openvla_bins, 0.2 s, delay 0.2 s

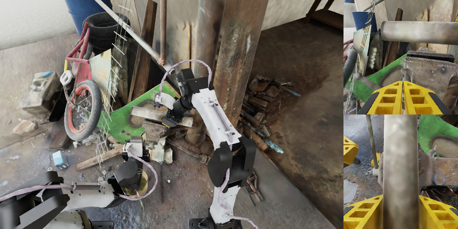R -22 13 719, -56 42 71, 22 -75 62, 39. L -134 100 706, 1 -78 63, 100 2 1, 0. Camera 1204, 1 -63 -77

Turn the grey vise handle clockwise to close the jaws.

128 130 131 127 128 128 0 128 128 128 128 128 128 0
